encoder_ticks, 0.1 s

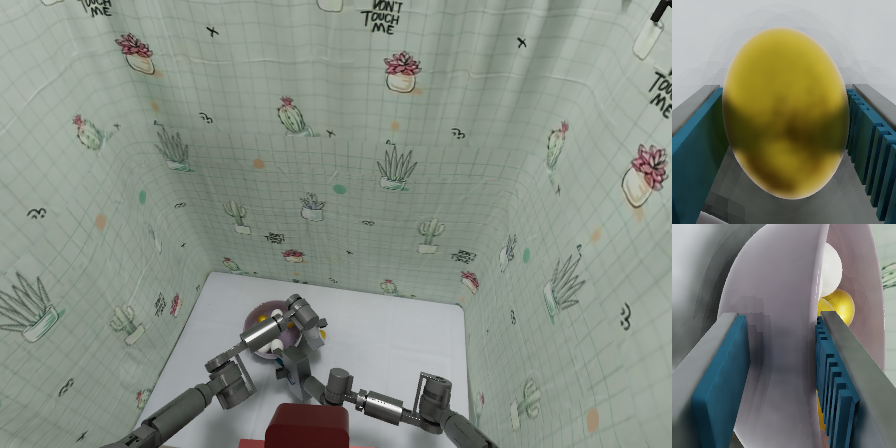R joints -47 106 11 -61 -5 36 -25, 428 171 61, 60 65 -46, 48 17 86, 25. L joints -144 -113 145 -33 -34 71 17, 520 52 32, 14 -19 -97, -90 -44 -4, 44. Camera -63 -39 1223, 69 3 -72, 6 -100 1
1510,3257,2168,1355,1990,2453,1769,25,405,762,3695,1674,1666,2857,2241,44

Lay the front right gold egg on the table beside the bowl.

1510,3257,2168,1355,1990,2453,1769,20,407,759,3694,1686,1667,2846,2246,57
